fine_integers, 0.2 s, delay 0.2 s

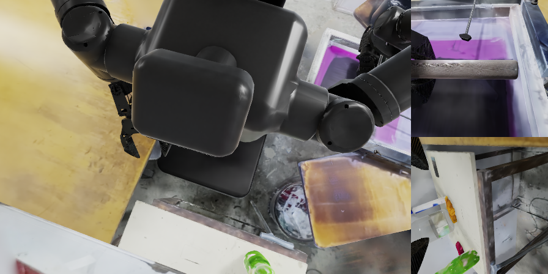R 151 -138 163, 66 47 -58, -32 88 35, 94. L -353 508 100, 4 57 -82, -5 -82 -57, 22. Camera 192 50 990, -20 -7 -98, -33 95 0
15144,-13763,16292,-1936,22498,5880,9437,-35294,50754,10019,-25378,801,-269,2194

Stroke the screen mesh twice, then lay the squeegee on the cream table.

15140,-13763,16282,-1939,22515,5870,9460,-35022,52508,7856,-25288,819,-329,0
